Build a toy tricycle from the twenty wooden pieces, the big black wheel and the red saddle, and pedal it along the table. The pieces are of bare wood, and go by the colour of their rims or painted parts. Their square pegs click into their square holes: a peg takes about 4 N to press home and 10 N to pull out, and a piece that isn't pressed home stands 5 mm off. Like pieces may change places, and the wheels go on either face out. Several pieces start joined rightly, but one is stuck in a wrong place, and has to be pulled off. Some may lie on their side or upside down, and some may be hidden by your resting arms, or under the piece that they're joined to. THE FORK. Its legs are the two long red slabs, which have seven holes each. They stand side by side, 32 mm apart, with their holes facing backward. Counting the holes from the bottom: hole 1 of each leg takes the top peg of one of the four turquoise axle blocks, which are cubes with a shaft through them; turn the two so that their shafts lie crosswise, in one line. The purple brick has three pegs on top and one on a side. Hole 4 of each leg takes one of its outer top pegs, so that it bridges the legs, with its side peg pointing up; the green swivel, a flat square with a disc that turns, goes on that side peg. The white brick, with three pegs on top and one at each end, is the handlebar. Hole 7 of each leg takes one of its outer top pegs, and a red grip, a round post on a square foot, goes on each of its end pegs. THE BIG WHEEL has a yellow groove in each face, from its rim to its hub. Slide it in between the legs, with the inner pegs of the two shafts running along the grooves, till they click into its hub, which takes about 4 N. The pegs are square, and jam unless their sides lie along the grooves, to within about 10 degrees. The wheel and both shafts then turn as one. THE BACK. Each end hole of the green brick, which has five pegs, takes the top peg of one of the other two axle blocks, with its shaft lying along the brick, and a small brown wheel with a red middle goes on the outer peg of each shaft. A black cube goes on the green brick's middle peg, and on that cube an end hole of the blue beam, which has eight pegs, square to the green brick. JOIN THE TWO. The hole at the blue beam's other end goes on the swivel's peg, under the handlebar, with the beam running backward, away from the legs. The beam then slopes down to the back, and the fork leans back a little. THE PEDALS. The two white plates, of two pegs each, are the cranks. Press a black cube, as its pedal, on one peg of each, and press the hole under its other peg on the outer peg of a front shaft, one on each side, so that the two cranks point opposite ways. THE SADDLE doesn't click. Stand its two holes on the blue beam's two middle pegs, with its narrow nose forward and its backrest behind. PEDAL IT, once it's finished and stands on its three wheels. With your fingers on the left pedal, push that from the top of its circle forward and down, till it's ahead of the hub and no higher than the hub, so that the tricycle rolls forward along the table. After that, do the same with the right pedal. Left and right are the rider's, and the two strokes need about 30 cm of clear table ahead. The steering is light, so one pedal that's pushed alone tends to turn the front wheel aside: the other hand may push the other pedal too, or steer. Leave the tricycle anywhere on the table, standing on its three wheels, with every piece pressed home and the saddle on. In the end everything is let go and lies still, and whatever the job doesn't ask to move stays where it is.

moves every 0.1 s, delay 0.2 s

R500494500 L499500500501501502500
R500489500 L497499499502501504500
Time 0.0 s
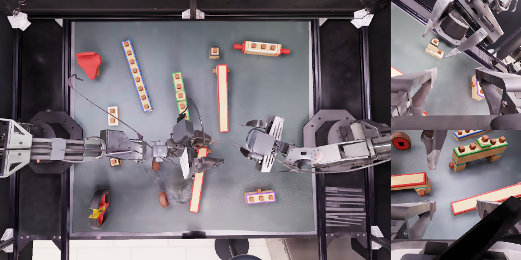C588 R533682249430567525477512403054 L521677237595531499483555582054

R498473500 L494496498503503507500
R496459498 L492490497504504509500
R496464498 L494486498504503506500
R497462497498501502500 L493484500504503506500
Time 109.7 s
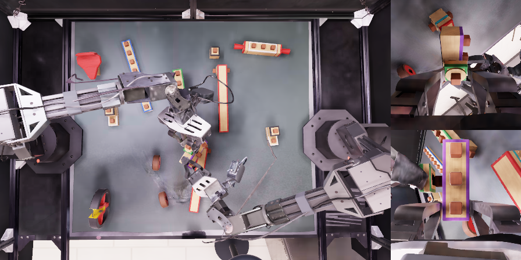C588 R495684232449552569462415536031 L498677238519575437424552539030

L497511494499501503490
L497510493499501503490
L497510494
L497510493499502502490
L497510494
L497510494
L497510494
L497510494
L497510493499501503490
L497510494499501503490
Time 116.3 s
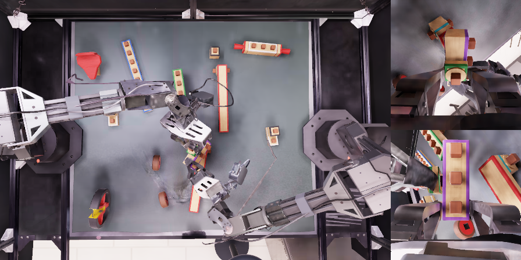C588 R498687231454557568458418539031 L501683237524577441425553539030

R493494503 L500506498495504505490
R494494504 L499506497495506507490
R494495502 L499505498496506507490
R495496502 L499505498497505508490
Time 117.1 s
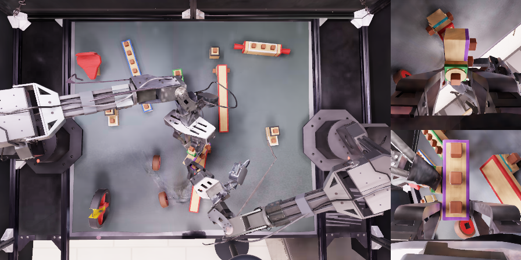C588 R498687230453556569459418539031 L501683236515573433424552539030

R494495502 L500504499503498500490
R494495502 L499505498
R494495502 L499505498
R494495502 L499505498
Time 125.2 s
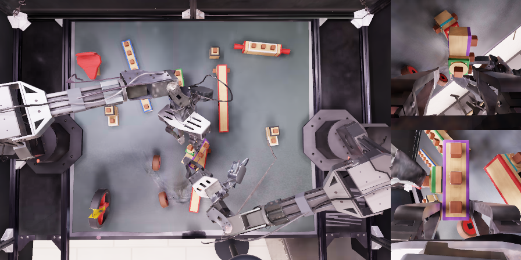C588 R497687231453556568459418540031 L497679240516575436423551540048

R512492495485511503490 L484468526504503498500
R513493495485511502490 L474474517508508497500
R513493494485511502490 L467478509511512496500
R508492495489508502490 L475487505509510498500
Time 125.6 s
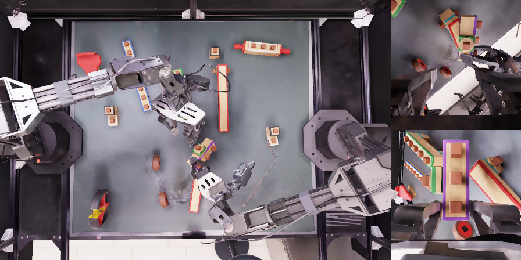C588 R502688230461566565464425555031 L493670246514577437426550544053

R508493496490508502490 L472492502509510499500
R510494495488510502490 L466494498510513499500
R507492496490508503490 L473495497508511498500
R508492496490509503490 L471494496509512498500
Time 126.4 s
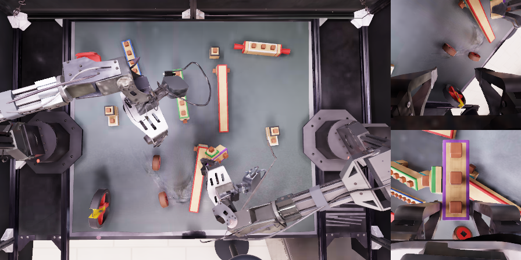C588 R509687228473580554480440578031 L472661247505589454445541573053

R509496496491509501490 L473497498508511500500
R510496496491509501490 L472497498509511500500
R512496495489511501490 L468497499511513500500
R510495496491509501490 L474498498508511500500
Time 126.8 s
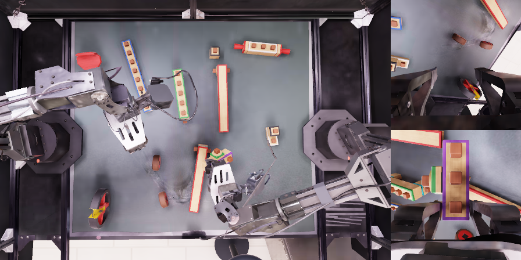C588 R512687227478584549489448585031 L462658247502593464456533584053

R511496497491511501490 L472497498509512500500
R512497495489512501490 L468496499511513500500
R510497496491510501490 L474498499508510500500
R510497496491510502490 L473498499509511500500
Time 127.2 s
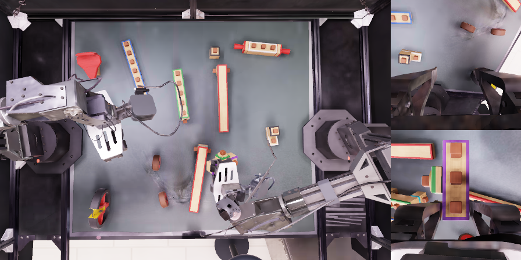C588 R516687227483589543500457590031 L452655246500597475469524592053

R512497494490513502490 L468498500511513500500
R509497494491510501490 L475498499509511500500
R511497494491511501490 L474498499509511501500
R513497494489513501490 L470498500511512501500
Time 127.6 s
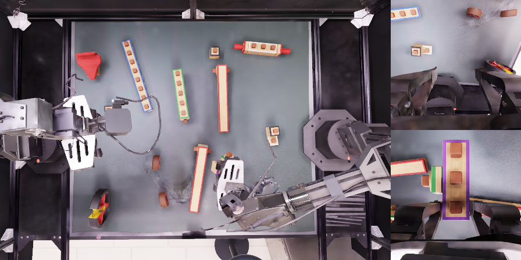C588 R519687226487592537511464593031 L443652245501599485482514597053

R515497494488516501490 L473499500510511501500
R515498494487517501490 L481500500508509502500
R515497493488518501490 L492504501504504503500
R515498492488517501490 L498506501502502504500
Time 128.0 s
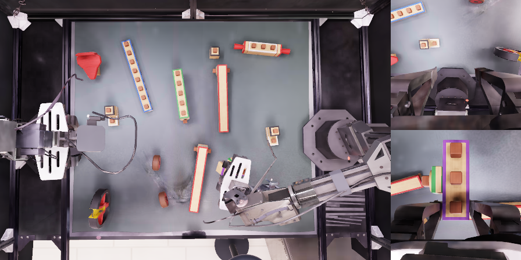C588 R523687225492595529525474593031 L432649244503600496496504600053

R515498492488517501490 L502506502501501503500
R515498492488518501490 L503506502501500503500
R515498493488519501490 L503506501501500503500
R515498492488519500490 L503506502501500504500
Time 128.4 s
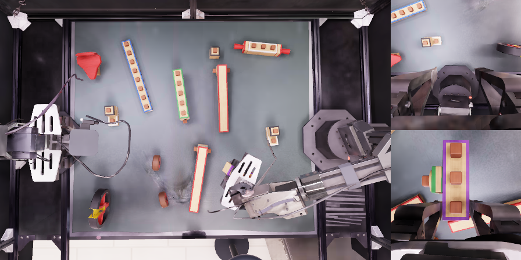C588 R529687224496598519544485589031 L430649244503600499499501600053

R515498492488519500490 L504506501501500504500
R515499492489519500490 L504506501501500503500
R514498492489519500490 L504506501501500503500
R514498491489519500490 L504507501501500504500
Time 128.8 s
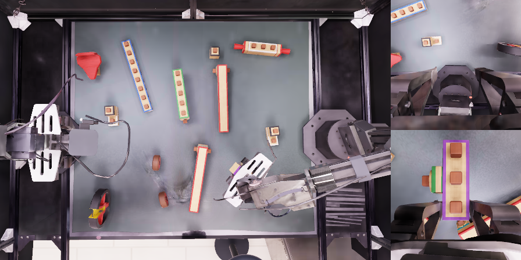C588 R534687223499600507564496576031 L429648244503600499500501600053

R514498492489520500490 L504506501501500503500
R514499492489520500490 L504506501501500503500
R514498491489521500490 L503507501501500504500
R514499492489521499490 L504506501501500503500
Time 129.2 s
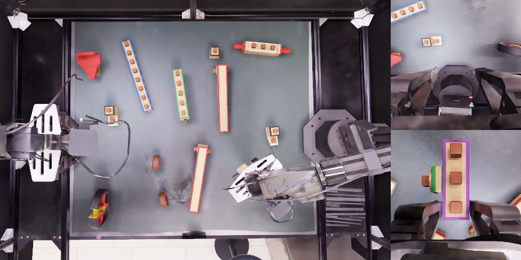C588 R540687221500600496580503560031 L429648244503600500500500600053

R514499491489520499490 L504506501501500503500
R513499491490521499490 L504507501500500504500
R514499491490521498490 L504506501500500504500
R514499491490521498490 L503506501501499504500
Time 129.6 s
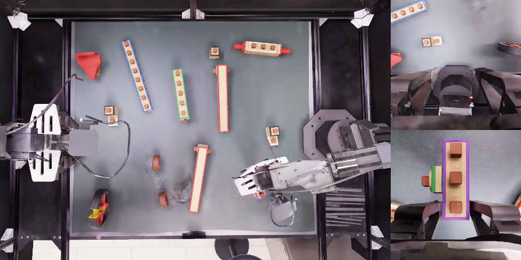C588 R544687220499599487591507542031 L429648244503600500500500600053

R513499492490521498490 L504506501501499504500
R513499492490521499490 L504506501501499504500
R512499492490522498490 L504506501500499503500
R512499492490522498490 L504506501500499503500
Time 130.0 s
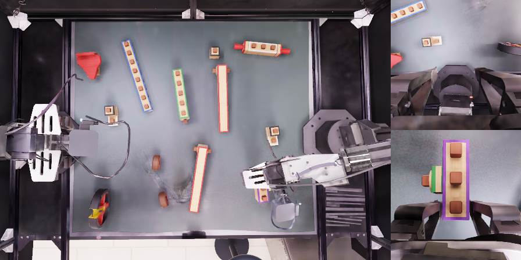C588 R550687218496598478599507515031 L429649244503600500500500600053

R513499492490522498490 L504506501501499503500
R513500492491522498490 L504506501501499503500
R512500492491521497490 L504506501501499503500
R511500492491519497490 L504506501500499503500
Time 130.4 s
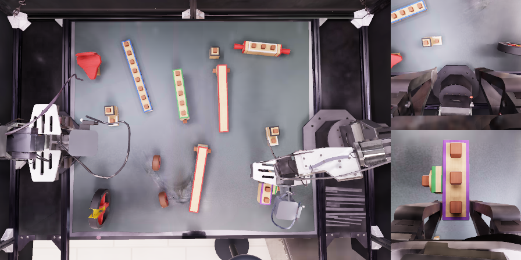C588 R555686217492595471599506489031 L429649244503600500500500600053

R507504493493514498490 L504506501500499503500
R504508494495510499490 L504506501501499503500
R500514495496507499490 L504506501501499504500
R499520495497504499490 L503506501500499504500
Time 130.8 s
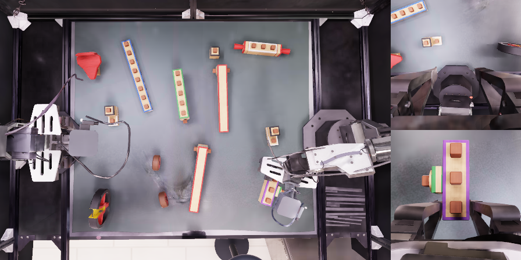C588 R559687216488594467596502471031 L429649244503600500500500600053

R498524495498503499490 L504506501500499503500
R498526496498502499490 L504506501501499503500
R498527496 L504506501501499503500
R499527496 L504506501501499503500
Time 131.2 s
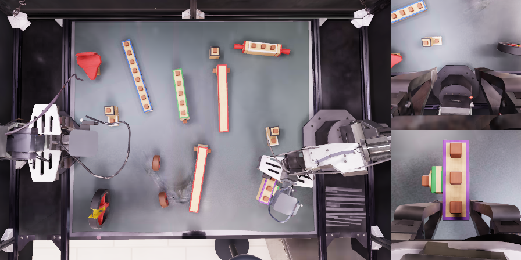C588 R559694216486593466595502468031 L429649244503600500500500600053

R498526497498503499490 L503506501500499504500
R499524498499503499490 L504506501500499503500
R499519498499503499490 L504506501501499503500
R499516498499503499490 L504506501501499504500
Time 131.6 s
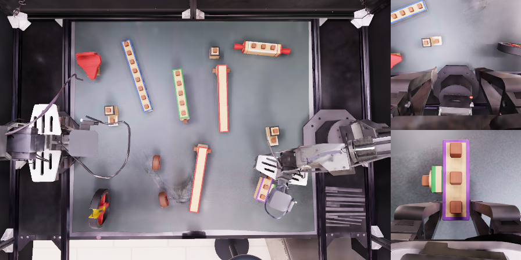C588 R559702215487593465595502469031 L429649244503600500500500600053

R500514497 L504506501501499503500
R500512497 L504506501500499503500
R500511497 L504506501500499503500
R500511498 L504506501501499503500
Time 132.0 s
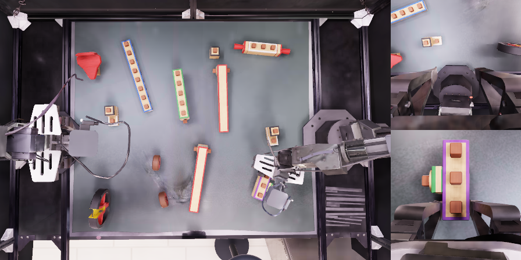C588 R559706216486593466595502468031 L429649244503600500500500600053

R500511498 L504506501501499504500
R500511498 L504506501501499503500
R500507498 L504506501500499504500
R500505498 L504506501500499503500
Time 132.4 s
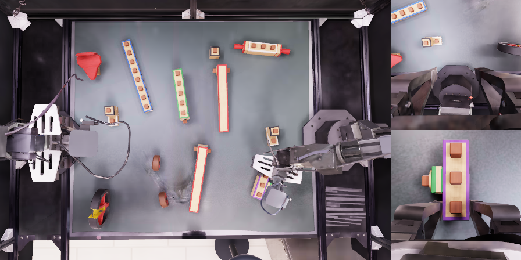C588 R559709215486593466595502468031 L429649244503600500500500600053

R500503498499502498490 L504506501501499504500
R501503499 L504506501501499503500
R501503498 L504506501501499504500
R501503499 L504506501500499503500
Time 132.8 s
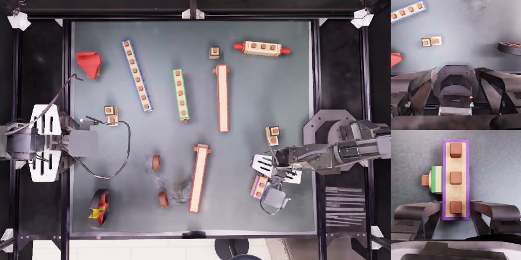C588 R559710215486593465595502468031 L429649244503600500500500600053

R500503499 L504506501501499503500
R500503499 L504506501501499503500
R499503499 L504506502501499503500
R500503499 L504506501500499503500
R500503499 L504506501500499503500
R500503499 L504506501501499504500
R500503499 L504506501501499504500
R500503498 L504506501501499503500
R500503498 L504506502501499503500
R500503499 L504506501500499504500
R500503499 L504506501500499503500
R500503498 L504506501501499503500
R500503499 L504506501501499503500
R500503499 L504506502501499504500
R500503499 L504506502501499503500
R500503498 L504506501500499503500
R500503499 L504506501500499503500
R500503499 L504506501501499504500
R500503499 L504506501501499504500
R499502500499502499517 L503506502501499503500
R499500501499502499517 L504506502501499503500
R500500501499501499515 L504506501500499503500
L504506501500499503500
L504506501501499504500
R498500499 L504506502501499503500
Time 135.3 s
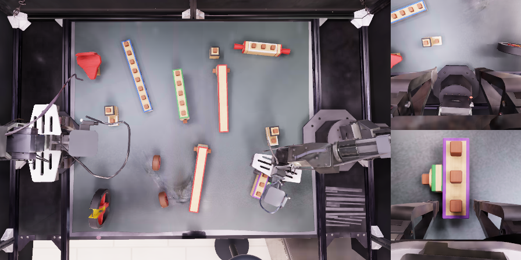C588 R559711216487593465595501467046 L429649244503600500500500600053

L503506502501499504500
L504506502501499503500
L504506501501499503500
L504506501500500503500
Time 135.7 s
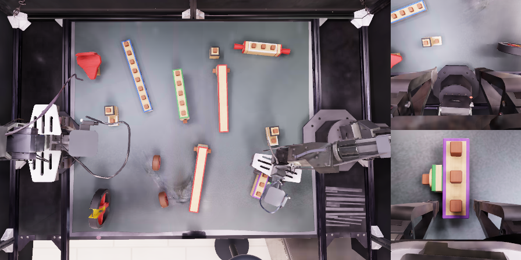C588 R559711216487593465595501467047 L429649244503600500500500600053

L504506501500499503500
L504506501501499503500
L504506501501499503500
L504506502501499504500
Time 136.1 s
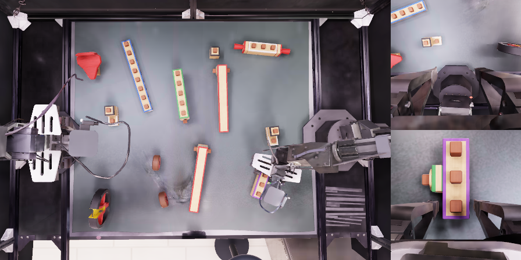C588 R559711216487593464594500467047 L429649244503600500500500600053

L504506501500499504500
L504506501500499503500
L503506501501499503500
L504506502501499503500
L504506502501499503500
L504506502501499504500
L504506501500500504500
L504506501500500504500
L504506501501499503500
L504506501501499503500
L504506502501499503500
L504506502501499503500
L504506501500499503500
R501495501 L504506501500499503500
R502491503 L504506501501499503500
R503480507 L504506502501499503500
R502471510 L504506501500499503500
R503465510500500501507 L504506501500499504500
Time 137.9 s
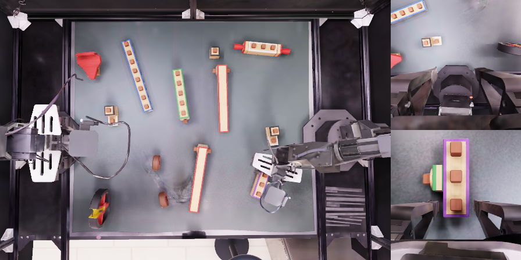C588 R559709216488593464594500467047 L429649244503600500500500600053

R503462509500500501507 L504506502501499503500
R497464511503499500500 L504506501501499503500
R492468514506497499500 L504506502501499504500
R483480522511495499500 L503506501500499504500
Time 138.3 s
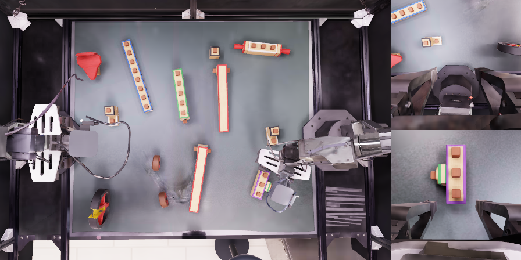C588 R560698220487593465594500467052 L429649244503600500500500600053

R478491529515494498500 L504506502501499503500
R482497523512496498500 L504506502501499503500
R481499524513495498500 L504506501501499503500
R478499528515494498500 L504506501500499504500
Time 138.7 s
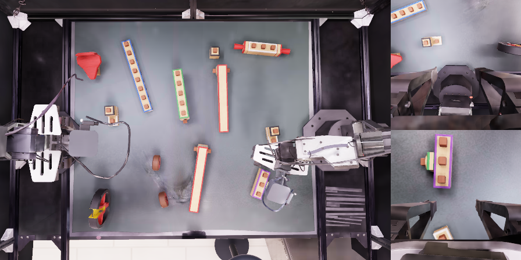C588 R555692227491597476596502473053 L429649244503600500500500600053

R481499524512495498500 L504506501500499503500
R480499526513495498500 L504506501501499503500
R477499530515494498500 L504506501501499503500
R481499524512495499500 L504506502501499503500
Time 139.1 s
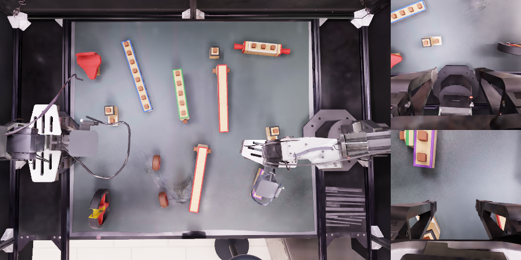C588 R549692235494599489598504479053 L429649244503600500500500600053

R480499525513495498500 L504506501500499504500
R477499529515493498500 L504506501500499503500
R481498524513495499500 L504506501501499503500
R480497526513495499500 L504506501501499503500
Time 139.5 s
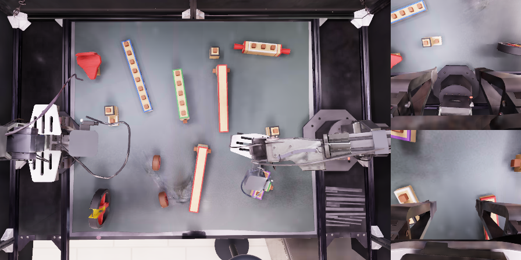C588 R542692244497600507599504487053 L429649244503600500500500600053

R476497530515494498500 L504506501500499503500
R481497525513495498500 L504506502501499504500
R481497525513494499500 L504506502501499503500
R481497524513494499500 L504506501500499503500
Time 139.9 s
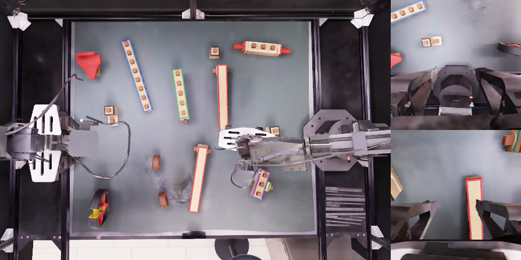C588 R535692253499597522600503494053 L429649244503600500500500600053

R481497523512494499500 L504506501500499503500
R485502518509496499500 L504506502501499503500
R489506514507497500500 L504506502501499503500
R492508510505497500500 L504506501501499503500
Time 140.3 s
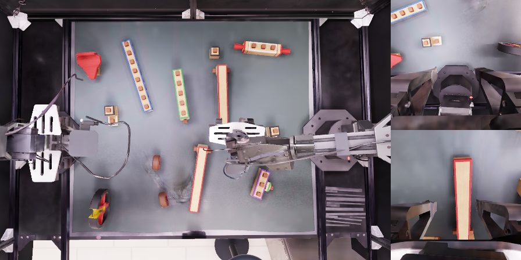C588 R529692261499594535600501501053 L429649244503600500500500600053

R493506507504498501500 L503506501500499504500
R495504506503499501500 L503506501500499504500
R497504504 L504506501501499504500
R498505503 L504506501501499503500
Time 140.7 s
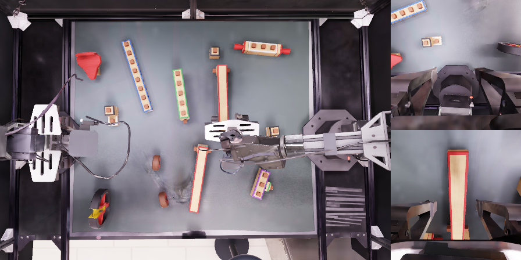C588 R526696264499592540600499504053 L429649244503600500500500600053

R499506502 L504506502501499503500
R500506502 L504506501501499503500
R501503502 L504506502501499503500
R502501502 L504506501500499503500
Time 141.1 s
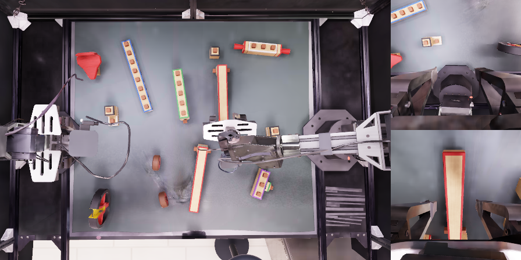C588 R525698264498591541600500504053 L429649244503600500500500600053

R503500501 L504506501500499503500
R503500501 L503506501500499504500
L504506501501499504500
L504506502501499503500
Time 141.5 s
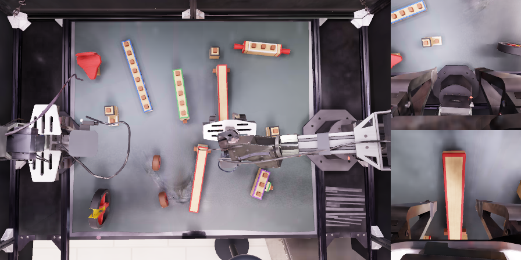C588 R525699265498591541600500504053 L429649244503600500500500600053

L504506502501499503500
L504506502501499503500
L504506501501499503500
L503506501500499504500
R499498500 L504506501500499503500
R499498500 L504506501501499503500
R500498500 L504506501501499503500
R500498500 L504506502501499503500
R500498500 L504506501500499503500
R499498500 L504506502501499503500
R499498500 L504506501501499503500
R500498500 L503506501500499504500
R499498500 L504506501500499503500
R499498500 L504506501501499504500
R499498499 L504506502501499503500
R500498500 L504506502501499503500
R500498500 L504506502501499503500
R500498499 L504506501500499503500
R499498500 L504506501500499503500
R499501501 L504506501501499503500
R500504502 L504506502501499504500
R500505503 L504506502501499504500
R501507504 L503506502501499504500
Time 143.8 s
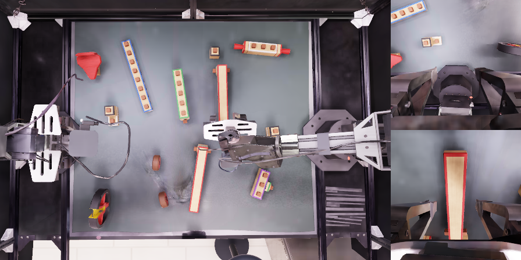C588 R526699265498591542600500505053 L429649244503600500500500600053

R501509505 L504506501500499503500
R501510504 L504506501500499503500
R500509503 L504506501501499503500
R501509504 L504506502501499503500
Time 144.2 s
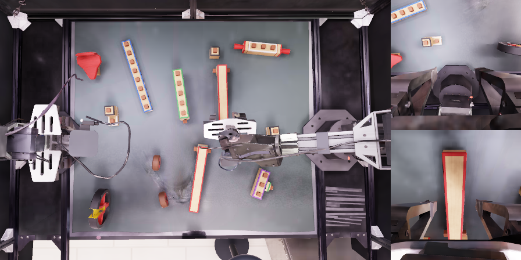C588 R525700266497591541600501505053 L429649244503600500500500600053

R501509504 L504506502501499503500
R502511505 L504506501500499503500
R501511505 L504506502501499504500
R501511505 L504506501501499503500
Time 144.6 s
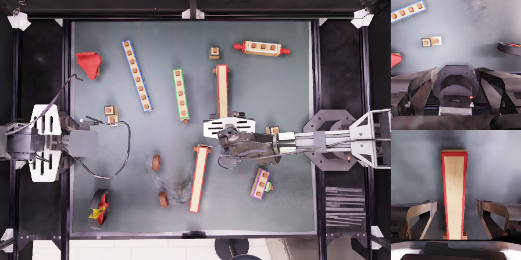C588 R525703267497591541600501505053 L429649244503600500500500600053

R502509504 L504506501501499503500
R502508503 L504506501500499503500
R502510503 L503506501500499504500
R502511505 L504506501500499503500
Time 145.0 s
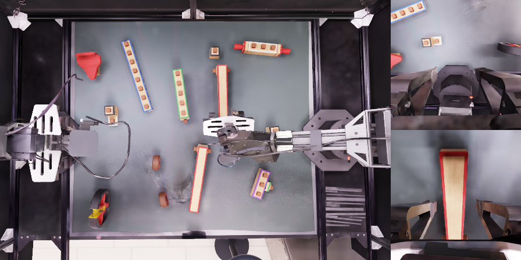C588 R525705268497591541600501505053 L429649244503600500500500600053

R501511505 L504506502501499503500
R501509504 L504506501501499503500
R501509504 L504506501501499503500
R502508503 L504506502501499504500
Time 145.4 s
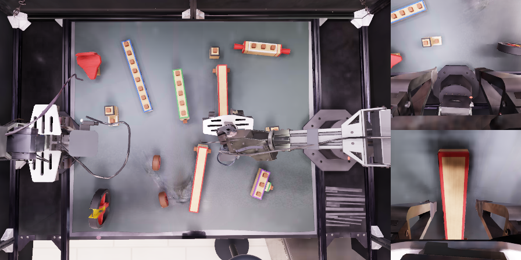C588 R525708269497591541600501505053 L429649244503600500500500600053

R502507503 L504506502501499504500
R502505502 L504506502501499503500
R502504501 L504506501500499503500
R502503501 L504506501500499503500
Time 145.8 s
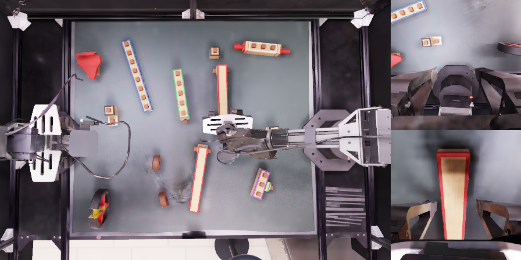C588 R525709270497591541600501505053 L429649244503600500500500600053

R502503501 L504506501501499503500
R502503501 L504506502501499504500
R502503501 L504506502501499504500
R501503501 L504506501501499503500
R502503501 L504506501500499503500
R501503501 L503506501500499503500
R502503502 L504506502501499503500
R501503501 L504506502501499504500
R502503501 L504506502501499504500
R502503501 L504506502501499503500
R502503501 L504506501500499503500
R502503501 L504506501500499503500
R501503501 L504506502501499503500
R501503501 L504506502501499503500
L504506502501499504500
L503506501500499504500
L504506501500499503500
